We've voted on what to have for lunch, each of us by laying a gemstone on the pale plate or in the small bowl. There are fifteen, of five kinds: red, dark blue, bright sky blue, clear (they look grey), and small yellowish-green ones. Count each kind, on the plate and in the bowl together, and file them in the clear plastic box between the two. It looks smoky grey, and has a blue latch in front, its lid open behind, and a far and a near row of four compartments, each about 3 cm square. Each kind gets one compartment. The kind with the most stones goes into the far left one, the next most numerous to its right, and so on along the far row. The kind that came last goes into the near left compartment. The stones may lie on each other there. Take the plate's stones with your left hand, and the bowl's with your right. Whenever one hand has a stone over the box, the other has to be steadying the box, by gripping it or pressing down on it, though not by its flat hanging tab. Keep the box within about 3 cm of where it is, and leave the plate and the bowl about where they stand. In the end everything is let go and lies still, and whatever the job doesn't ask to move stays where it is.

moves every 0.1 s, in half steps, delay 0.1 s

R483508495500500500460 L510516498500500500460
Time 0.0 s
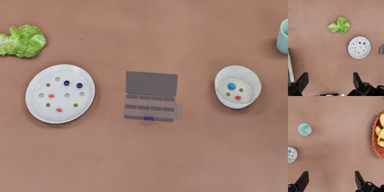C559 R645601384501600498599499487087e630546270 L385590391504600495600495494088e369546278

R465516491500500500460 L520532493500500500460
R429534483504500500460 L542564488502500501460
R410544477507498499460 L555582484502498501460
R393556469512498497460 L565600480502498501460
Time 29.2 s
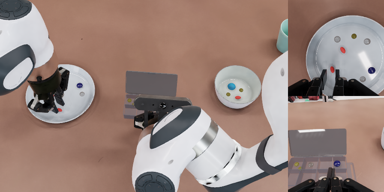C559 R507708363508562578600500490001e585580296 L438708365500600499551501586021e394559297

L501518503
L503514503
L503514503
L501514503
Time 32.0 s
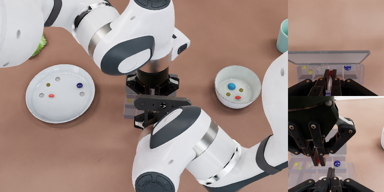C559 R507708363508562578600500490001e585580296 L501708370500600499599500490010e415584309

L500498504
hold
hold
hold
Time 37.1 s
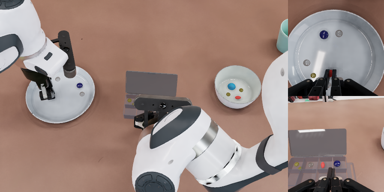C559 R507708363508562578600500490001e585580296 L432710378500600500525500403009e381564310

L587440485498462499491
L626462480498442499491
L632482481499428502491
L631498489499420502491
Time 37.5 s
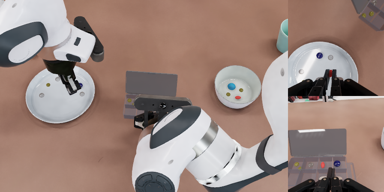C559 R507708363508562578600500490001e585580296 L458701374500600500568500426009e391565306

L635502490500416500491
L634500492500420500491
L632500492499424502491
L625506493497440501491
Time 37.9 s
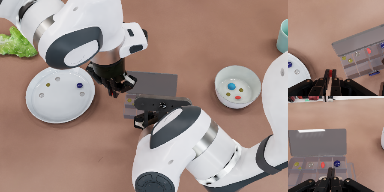C559 R507708363508562578600500490001e585580296 L486702371500600500597500475009e406574307

L616508498500454500491
L590516499500476500491
L570520500500494500491
L537522501
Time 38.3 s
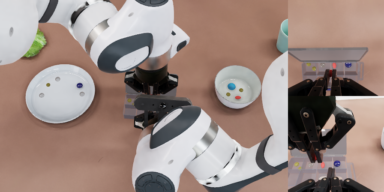C559 R507708363508562578600500490001e585580296 L503705369500600500599500490009e415583307

L515522504
L501510503
hold
hold
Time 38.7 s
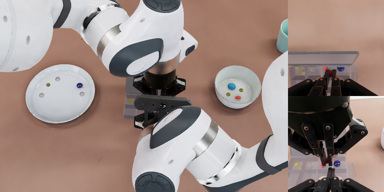C559 R507708363508562578600500490001e585580296 L505708370500600500599500490009e418587308

hold
hold
L500498500500500500515
L500500500500500500515
L491486501500500500514
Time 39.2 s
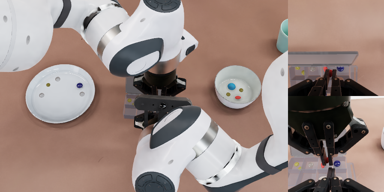C559 R507708363508562578600500490001e585580296 L505708370500600500599500490018e417586308

L482472501500500500505
L442466503499498502500
L410472503497496501500
L384488507498492499500
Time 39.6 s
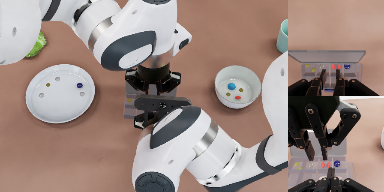C559 R507708363508562578600500490001e585580296 L492702372498600500600502493023e411578307

L378496511499488497500
L378502511501486498500
L383502515501486498500
L395506516501488498500
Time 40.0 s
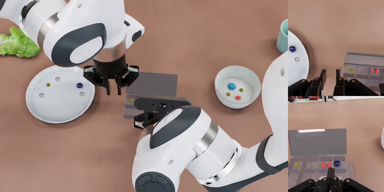C559 R507708363508562578600500490001e585580296 L466702375499600500600501503023e400569306

L408508517499492497500
L431516514499494497500
L447522512
L474524504
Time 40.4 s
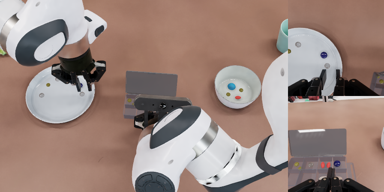C559 R507708363508562578600500490001e585580296 L453705378500600500600500507023e395566306

L491522501
L501512498
L500504500
hold
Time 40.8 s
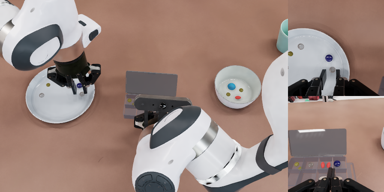C559 R507708363508562578600500490001e585580296 L452707378500600499600500507023e395567307

hold
L500508500
L502514501
L503518499
L502518501
L502516501
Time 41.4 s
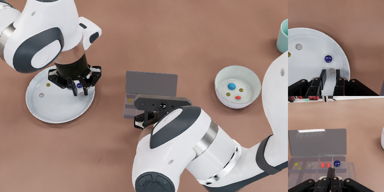C559 R507708363508562578600500490001e585580296 L452710378500600499600500507023e396568308

L502516501
L502512501
L501506503
hold
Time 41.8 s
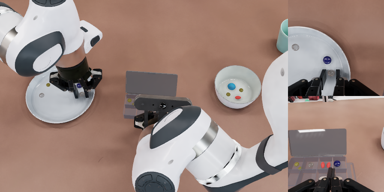C559 R507708363508562578600500490001e585580296 L452712378500600499600500507023e396569309

hold
hold
hold
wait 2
L500500500500498500477
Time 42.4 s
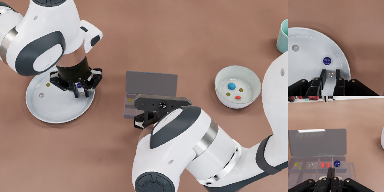C559 R507708363508562578600500490001e585580296 L452712378500600500600500507021e396569309

L500500500500498500477
L500500500500500500480
L500500500500500500488
L503478499500500500488
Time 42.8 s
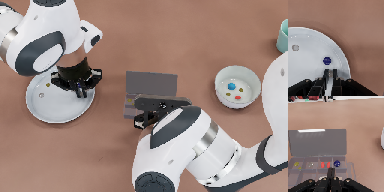C559 R507708363508562578600500490001e585580296 L452712378500600500600500508012e396568308

L508458497500502500488
L543438486499506502490
L576438474499510502490
L617468470500514500490
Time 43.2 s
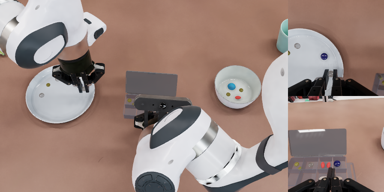C559 R507708363508562578600500490001e585580296 L461702376500600500600500503012e398568306

L630492475500516500490
L626512487498514499490
L618512494499512502490
L591514500500508500490
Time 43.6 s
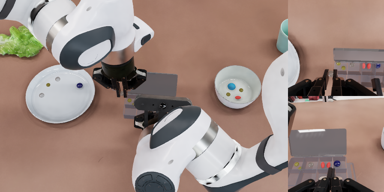C559 R507708363508562578600500490001e585580296 L489702372500600500600500491012e408575307

L572522500
L536530502
L515528504
L504510502
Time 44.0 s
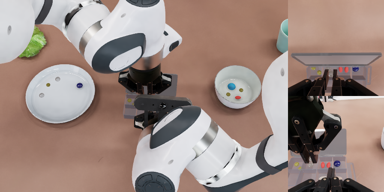C559 R507708363508562578600500490001e585580296 L496708372500600499600500490012e414582308

hold
hold
hold
hold
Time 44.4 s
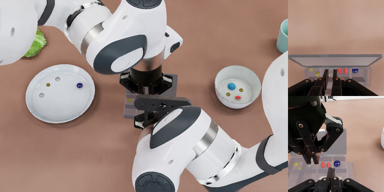C559 R507708363508562578600500490001e585580296 L496708372500600500600500490012e414583309

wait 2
L498500499500500500514
L498500499500500500514
L489484500500500500514
L478466501500500500505
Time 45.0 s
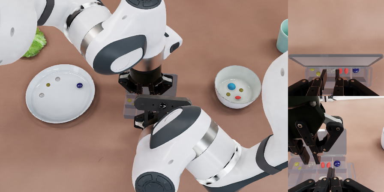C559 R507708363508562578600500490001e585580296 L496707372500600500600500490027e412580308

L432464506500520500500
L394476509498542499500
L367496521498564499500
L367502530499582497500
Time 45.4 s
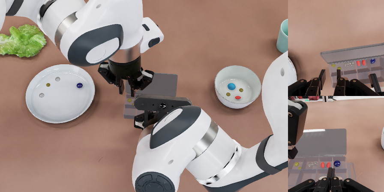C559 R507708363508562578600500490001e585580296 L477702375499600500593501463026e403573308

L385504535498578499500
L395506537499570497500
L419514537500552500500
L438522528501534498500
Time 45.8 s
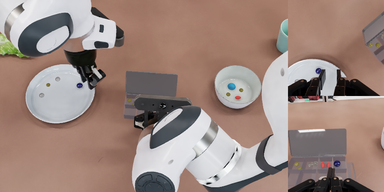C559 R507708363508562578600500490001e585580296 L454703383499600500563500422026e392568311

L471526516500518500500
L490526509499508497500
L499514502
L501504503
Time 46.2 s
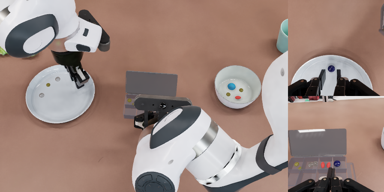C559 R507708363508562578600500490001e585580296 L450708385500600500556500417026e389570313

hold
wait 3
L500508500
L500516500
L501520503
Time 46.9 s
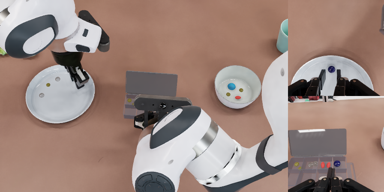C559 R507708363508562578600500490001e585580296 L450709385500600499556499417026e389571314

L500518504
L500514504
L501514503
L501514503
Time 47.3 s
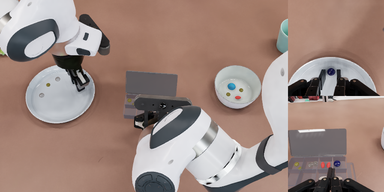C559 R507708363508562578600500490001e585580296 L449712385500600499556499417026e389572315

L501508503
L501504503
L501504503
L501504503
L501504503
L499504502
L501504503
L501504503
L501504503
L499504502
L499504502
L499504502
L499504502
L501504503500500500474
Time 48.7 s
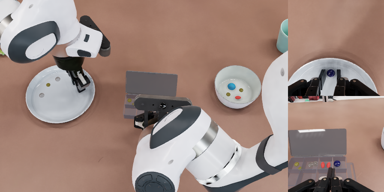C559 R507708363508562578600500490001e585580296 L450712385500600500556500417026e389572315

L499504502500500500474
L503504499500500500478
L505504493500500500485
L508486492500500500485
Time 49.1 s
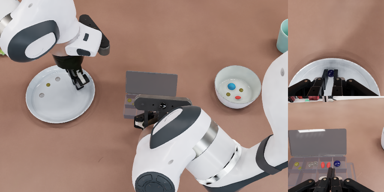C559 R507708363508562578600500490001e585580296 L449712386500600500556500417015e389572315

L508468491500500500485
L535444480500486500490
L554430471499472502490
L593452455497458501490
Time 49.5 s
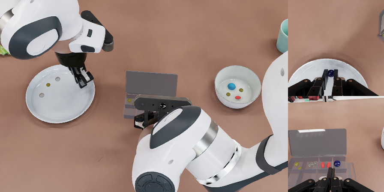C559 R507708363508562578600500490001e585580296 L456704383500600500564500423015e392570312

L612478452497446501490
L619498462500440500490
L620498469501438503490
L619496477499442502490
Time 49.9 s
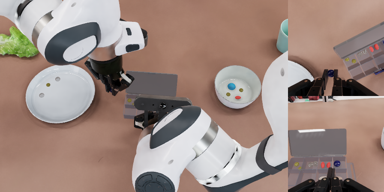C559 R507708363508562578600500490001e585580296 L481702373500600500590500457015e403573308

L620496480499444502490
L610504488500456500490
L600506491499468502490
L576510496499484502490
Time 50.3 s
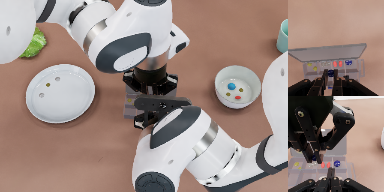C559 R507708363508562578600500490001e585580296 L504704368500600500599500488015e416583307

L558514501
L532516503
L514514504
L501502503
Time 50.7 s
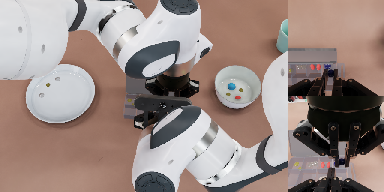C559 R507708363508562578600500490001e585580296 L512708368499600500599501490015e422591307

hold
hold
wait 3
L499498502500500500514
L499498502500500500508
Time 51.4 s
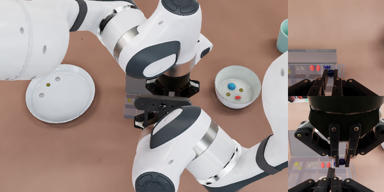C559 R507708363508562578600500490001e585580296 L512708368499600500599501490019e422591307

L488484502500500500508
L480472502
L439466506
L407472508
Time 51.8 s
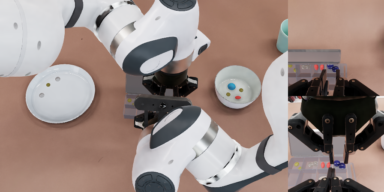C559 R507708363508562578600500490001e585580296 L508704369498600500599502490023e418586307

L380488516
L377494517
L378498520
L379498522
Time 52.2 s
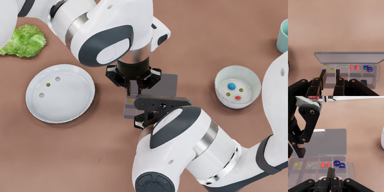C559 R507708363508562578600500490001e585580296 L479702375498600500600502490023e406573307

L379500528
L380502531
L385502535
L386502538
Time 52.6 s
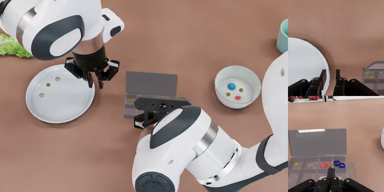C559 R507708363508562578600500490001e585580296 L454702383499600500600501490023e396567307

L399506537
L410510533
L434514526
L447516521
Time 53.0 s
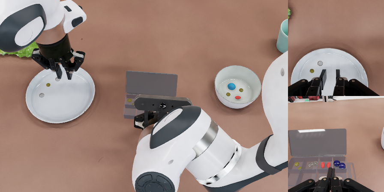C559 R507708363508562578600500490001e585580296 L438704389499600500600501490023e390566309

L471520512
L487522505
L500512500
hold
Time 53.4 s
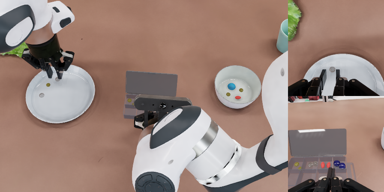C559 R507708363508562578600500490001e585580296 L434708391499600500600501490023e388567311

L500496500
hold
hold
hold
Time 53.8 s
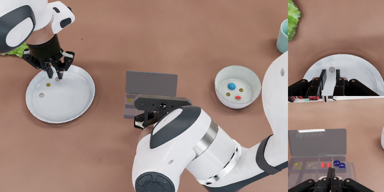C559 R507708363508562578600500490001e585580296 L434708391499600500599501490023e388568311

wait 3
L500508500
L500514500
L501518503
L501518503
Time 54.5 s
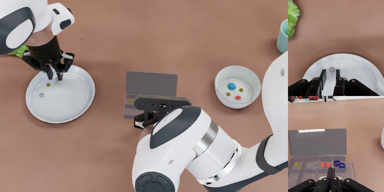C559 R507708363508562578600500490001e585580296 L434710390499600500600501490023e389568312

L501516503
L501516503
L501512503
L500506504
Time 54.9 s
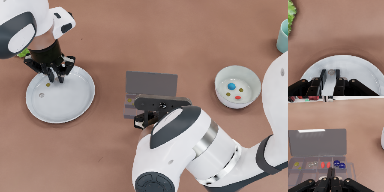C559 R507708363508562578600500490001e585580296 L434712390500600500600500490023e389569313

hold
hold
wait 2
L500500500500500500477
L500500500500500500477
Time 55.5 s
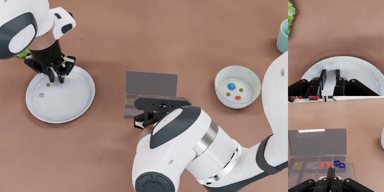C559 R507708363508562578600500490001e585580296 L434712391500600500599500490019e389570313

L500500500500500500481
L500500500500500500488
L503482497500500500488
L509466495500500500488
